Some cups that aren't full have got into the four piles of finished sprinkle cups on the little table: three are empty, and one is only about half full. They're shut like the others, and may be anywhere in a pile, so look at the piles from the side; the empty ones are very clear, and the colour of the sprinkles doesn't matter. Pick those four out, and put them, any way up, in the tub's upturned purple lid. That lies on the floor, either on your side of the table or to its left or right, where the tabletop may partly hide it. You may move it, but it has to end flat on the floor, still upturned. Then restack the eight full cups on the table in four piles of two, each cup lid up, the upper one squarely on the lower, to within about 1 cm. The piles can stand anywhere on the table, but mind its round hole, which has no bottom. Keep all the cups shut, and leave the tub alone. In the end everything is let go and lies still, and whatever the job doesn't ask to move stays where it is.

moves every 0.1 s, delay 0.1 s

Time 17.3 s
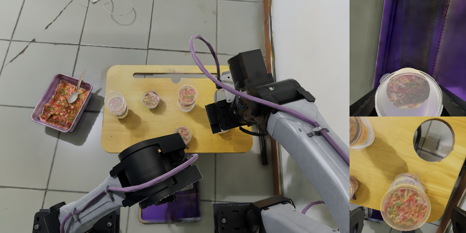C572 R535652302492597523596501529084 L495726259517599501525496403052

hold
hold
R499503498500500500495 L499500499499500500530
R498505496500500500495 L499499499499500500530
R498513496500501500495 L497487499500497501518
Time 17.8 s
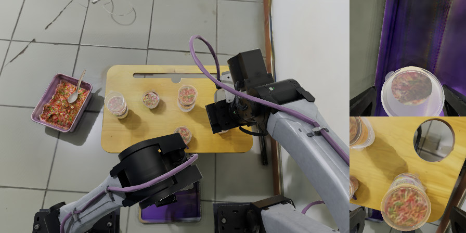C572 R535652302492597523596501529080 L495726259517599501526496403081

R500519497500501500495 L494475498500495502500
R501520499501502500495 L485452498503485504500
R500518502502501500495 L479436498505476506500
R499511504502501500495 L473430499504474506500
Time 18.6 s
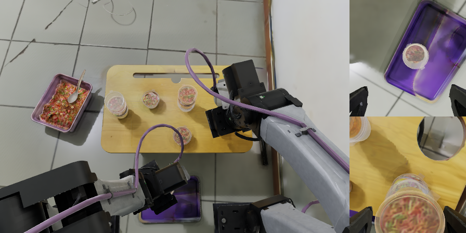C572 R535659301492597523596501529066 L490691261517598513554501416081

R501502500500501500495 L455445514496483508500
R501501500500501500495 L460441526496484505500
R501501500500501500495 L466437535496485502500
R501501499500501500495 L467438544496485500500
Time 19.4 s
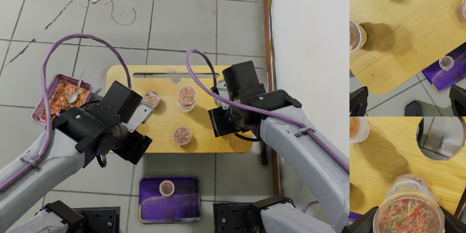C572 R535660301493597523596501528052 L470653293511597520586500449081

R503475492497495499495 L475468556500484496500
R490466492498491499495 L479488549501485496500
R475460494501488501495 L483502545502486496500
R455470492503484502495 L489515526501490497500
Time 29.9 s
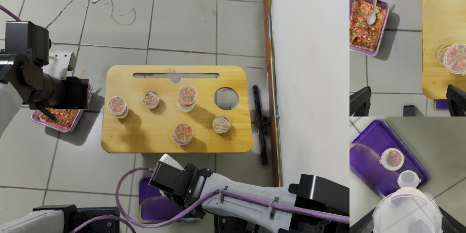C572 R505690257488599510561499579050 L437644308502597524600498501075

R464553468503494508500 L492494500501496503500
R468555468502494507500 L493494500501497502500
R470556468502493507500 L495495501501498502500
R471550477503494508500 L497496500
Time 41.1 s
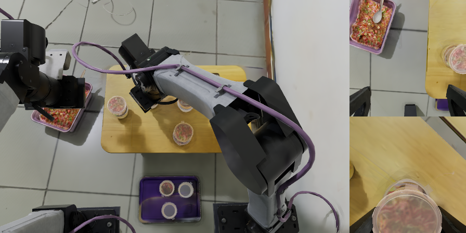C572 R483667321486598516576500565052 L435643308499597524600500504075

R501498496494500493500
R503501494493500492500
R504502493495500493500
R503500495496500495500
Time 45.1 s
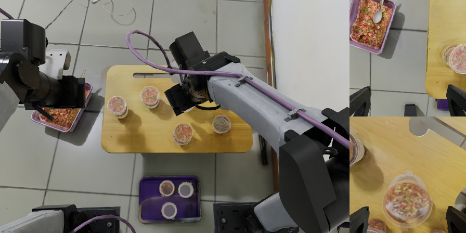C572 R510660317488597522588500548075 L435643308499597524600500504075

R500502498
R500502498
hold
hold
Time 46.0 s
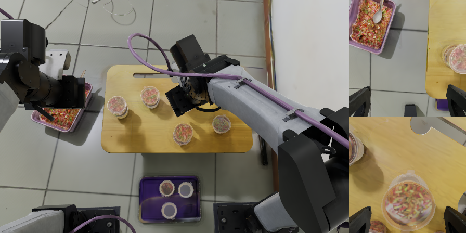C572 R510663316488597522588501548070 L435643308499597524600500504075

R498518503500500499495
R498512503500500499495
R499508502500500499495
R500507501499500499495
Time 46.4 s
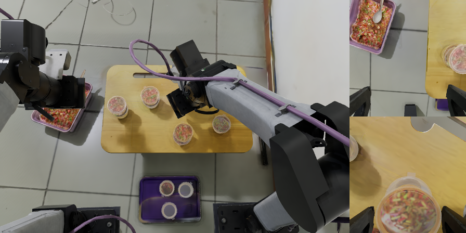C572 R510666317487597522588501548062 L435643308499597524600500504075

R500508500499500499495
R500508499498500498495
R500507499498500499495
R501504499499500499495
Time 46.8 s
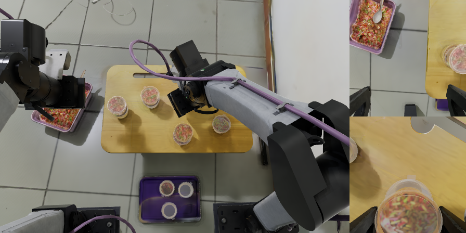C572 R510667317487597522588501548057 L435643308499597524600500504075

R501501500500500499495
R500499500500500500495
R502487497499501499495
R504474494497503498495
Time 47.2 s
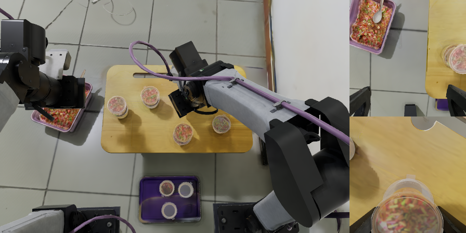C572 R510668317488597521588501548052 L435643308499597524600500504075

R514463488498505498495
R523453486500507500507
R537455479503508501500
R549464474504510501500
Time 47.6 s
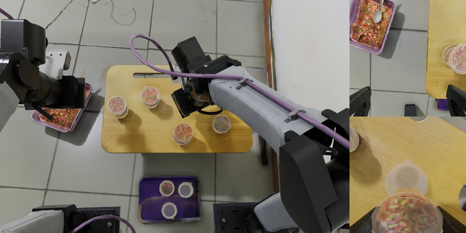C572 R514658314489597521590501544051 L435643308499597524600500504075

R555488469502510500500
R554505469502509500500
R540520478502507500500
R526527488503505501500
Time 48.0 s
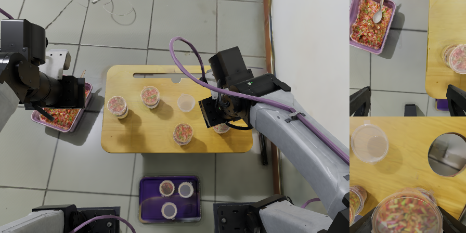C572 R532658303493597522595500531051 L435643308499597524600500504075

R510525498503502501500
R502521502503501501500
R498510506503500501500
R498504506503500501500
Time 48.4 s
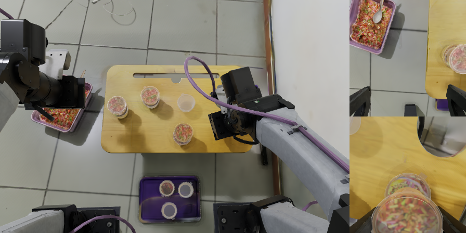C572 R535667300494598521596500529051 L435643308499597524600500504075

R498499505503499501500
R499498503
R499498502
R499499501
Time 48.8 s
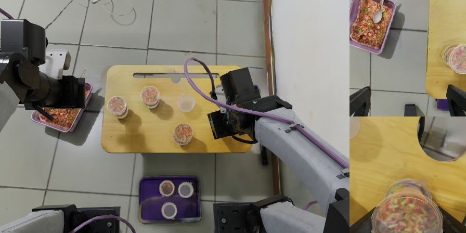C572 R535667301493597523596500529051 L435643308499597524600500504075

hold
hold
hold
hold
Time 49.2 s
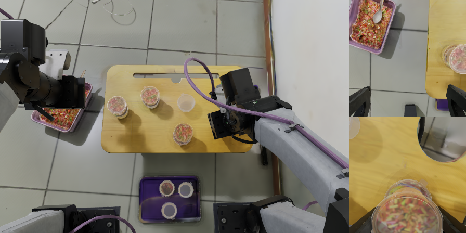C572 R535667301493597523596500529051 L435643308499597524600500504075

hold
hold
hold
hold
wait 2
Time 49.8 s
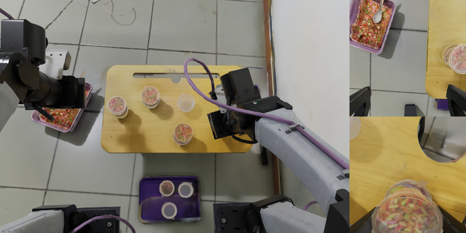C572 R535667301493597523596500529051 L435643308499597524600500504075

hold
hold
R500499500500500500524
R501499500500500500525
R501490498499501499515
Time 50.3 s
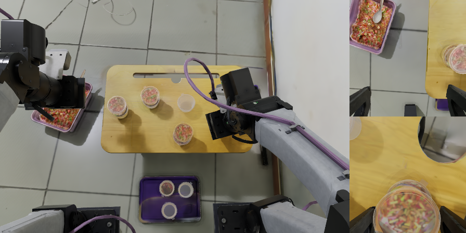C572 R535666301492597524596500529074 L435643308499597524600500504075

R501481495497501499500
R495470500497502499500
R490463508498505500500
R473468521500505501500
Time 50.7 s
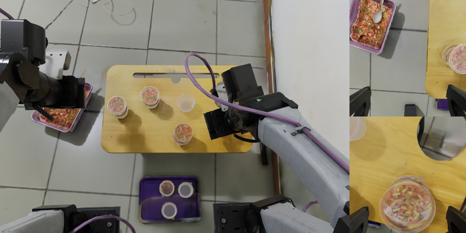C572 R533659303492597524596501529075 L435643308499597524600500504075

R461478528500506501500
R450499533499506501500
R447514535498506502500
R456527530499506501500
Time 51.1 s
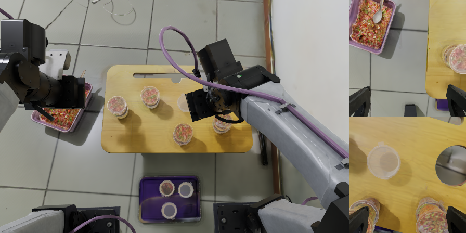C572 R518655312489597524596504528075 L435643308499597524600500504075

R463532528501505502500
R480531517501504500500
R491528510500504499500
R497516507501503499500
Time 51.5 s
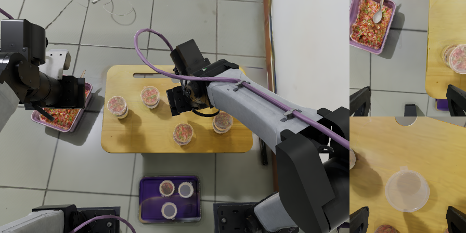C572 R510665316488597522596506526075 L435643308499597524600500504075

R500511504
R501509501
R502509500499502498500
R502509499499502498500
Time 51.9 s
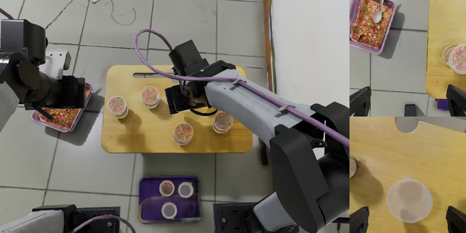C572 R509666317487596524596506526075 L435643308499597524600500504075

R502509499499502497500
R502508499499501497500
R501506499
R501502500
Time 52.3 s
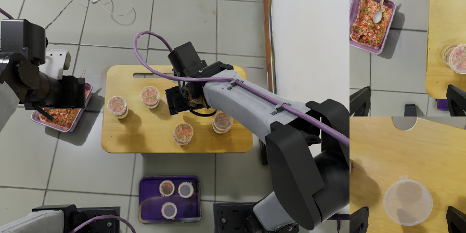C572 R510668317490597523597504525075 L435643308499597524600500504075

hold
hold
R499510500500500500495
R497521501500500500495
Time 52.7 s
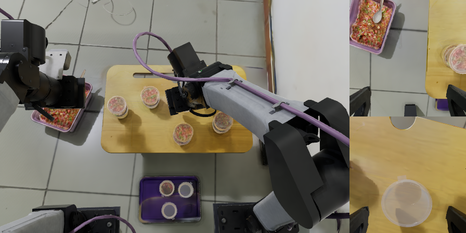C572 R510668317490597523597504525074 L435643308499597524600500504075

R497524500499500500495
R498522501500500501495
R497510503501500502495
R497502504502500502495
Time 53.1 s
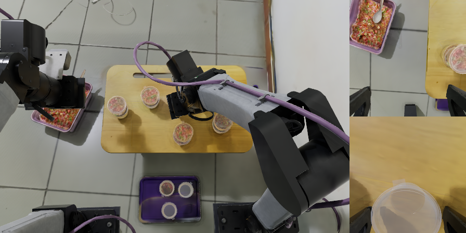C572 R510675316492597521597503524067 L435643308499597524600500504075

R497499504502500502495
R498499502501500501495
R499499501500500501495
R499499500500500500495
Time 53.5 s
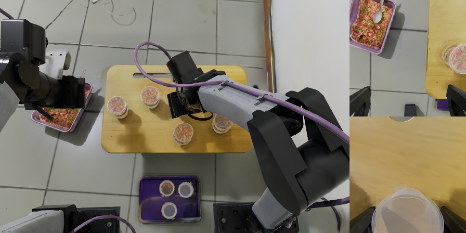C572 R510676317490597523597504524060 L435643308499597524600500504075

R499499500500500500495
R500499500500500500495
R500500500500500500495
R500500500500500500495
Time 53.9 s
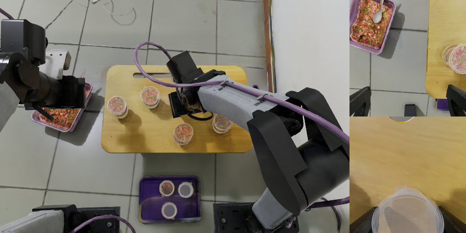C572 R510676317490597523597504524053 L435643308499597524600500504075

R501489497498495500495
R502479493496490499495
R492468487497481500495
R480458484499473502507
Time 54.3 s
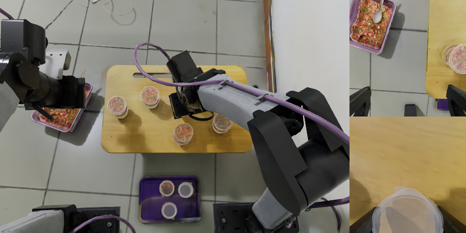C572 R510674315492598519595503530052 L435643308499597524600500504075

R459454473501466504500
R444456462501460505500
R443470446501459506500
R450481437501460506500
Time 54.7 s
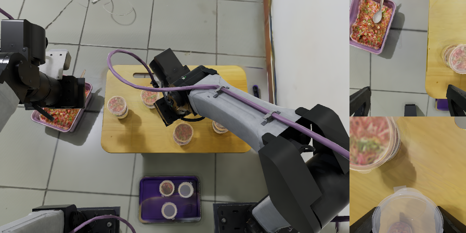C572 R494664306482597515578505562052 L435643308499597524600500504075

R464497429501462506500
R473510423501462506500
R480526426501464507500
R482535432501465509500
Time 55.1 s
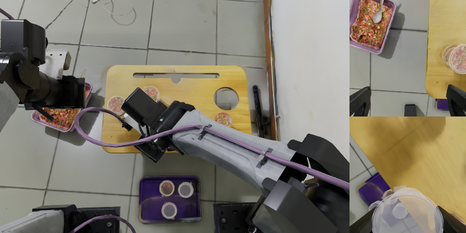C572 R486668280477597505548507588052 L435643308499597524600500504075

R484545443502468511500
R484551450502470512500
R483559458501473511500
R483563464501475509500
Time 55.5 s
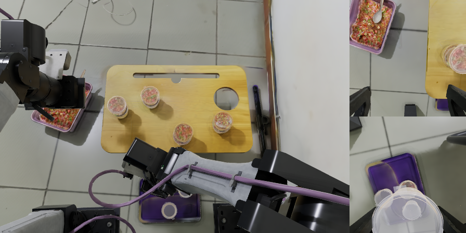C572 R487687260475597495518510598052 L435643308499597524600500504075

R480561473501479509500
R477558479501482509500
R476551486500486508500
R476546489500489507500
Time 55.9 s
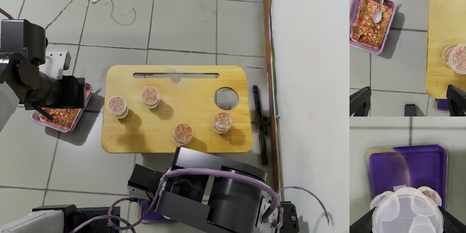C572 R488710251480597489500511599052 L435643308499597524600500504075

R473537493500493508500
R475531494500495507500
R483524495499496505500
R488519495499497503500
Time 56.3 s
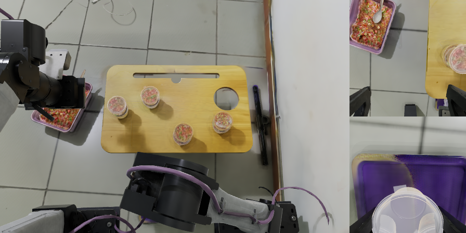C572 R483723249478597489495510599052 L435643308499597524600500504075

R492510496498498502500
R494504496
R496500497
R497500497
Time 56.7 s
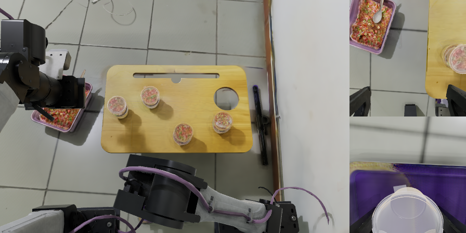C572 R481725249477597489494510599052 L435643308499597524600500504075

R498500497
R498500497
R498500497
R499501498
hold
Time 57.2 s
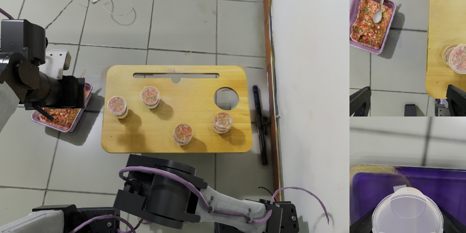C572 R481725249476596488493511599052 L435643308499597524600500504075

hold
hold
hold
hold
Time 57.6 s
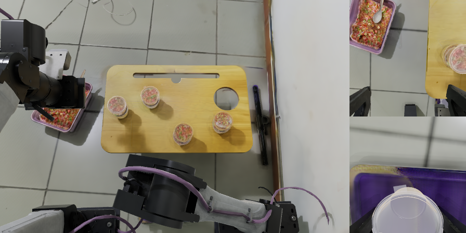C572 R481726248476596487492512599052 L435643308499597524600500504075

R501499501501500500524
R501499501501500500524
R506486504501507500514
R511473507502513499500
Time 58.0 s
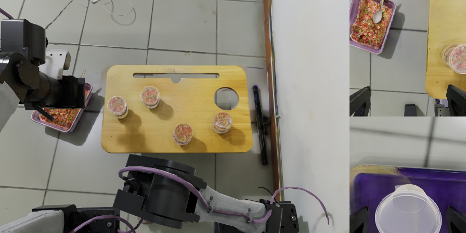C572 R481726248476596487493512599075 L435643308499597524600500504075

R524453514503525497500
R527437522506534496500
R534431527506537495500
R542434528506536492500
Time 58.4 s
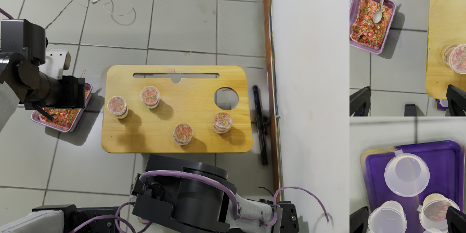C572 R488711250476597493512510599075 L435643308499597524600500504075

R550439527504533490500
R557443525503531488500
R562447525501530488500
R565451524500529488500
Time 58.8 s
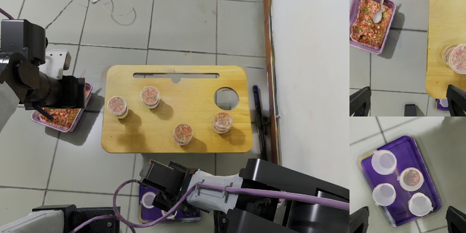C572 R498686261475597507546506589075 L435643308499597524600500504075

R569458524499527489500
R569462525499526491500
R567466529499524493500
R564468532500522495500
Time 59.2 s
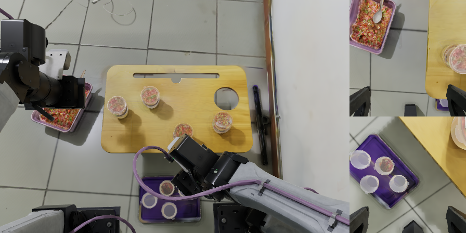C572 R517673272481597514572504570075 L435643308499597524600500504075

R562471535500521497500
R561474536500520499500
R561476536500521500500
R560477537501522500500
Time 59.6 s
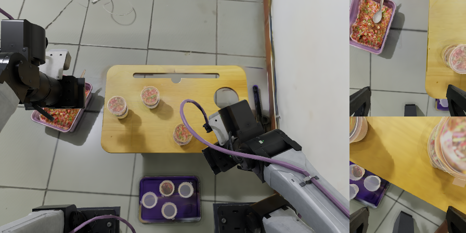C572 R538665285488597520590502543075 L435643308499597524600500504075

R559477537500524500500
R559476537500527500500
R556470537500531499500
R553465536500534499500
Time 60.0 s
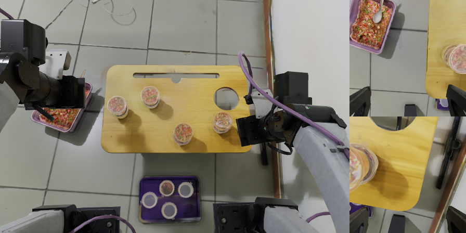C572 R558659298495597522599503513075 L435643308499597524600500504075

R542462530499532498500
R535462523499531497500
R521465512499522498500
R513468504500516498500
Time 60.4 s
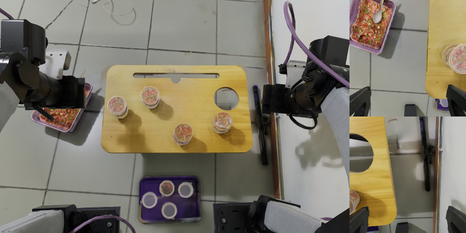C572 R569648310501597525599502486075 L435643308499597524600500504075

R508479497499510498500
R506488494499507498500
R505494494498505498500
R504494496499504498500
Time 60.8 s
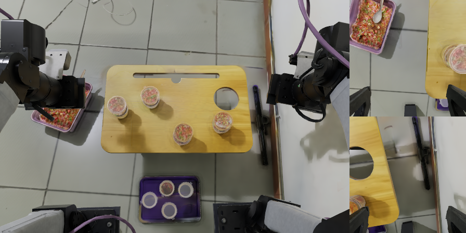C572 R570644310503597524598502480075 L435643308499597524600500504075

R505493497500504498500
R505493498501503498500
R504493499501502498500
R503494500
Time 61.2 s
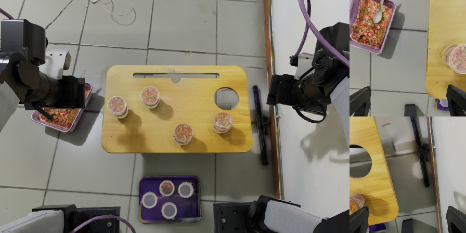C572 R570644309504597522598501478075 L435643308499597524600500504075

R502495501
R502496500
R501497500
R500498500
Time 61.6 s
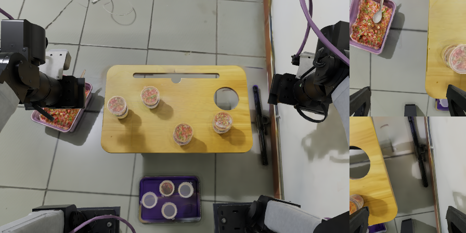C572 R571643309505597523597500477075 L435643308499597524600500504075

hold
hold
hold
hold
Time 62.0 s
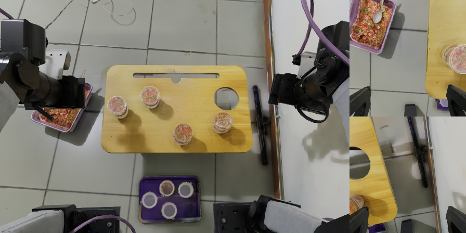C572 R571642309505597523597500477075 L435643308499597524600500504075

hold
hold
hold
hold
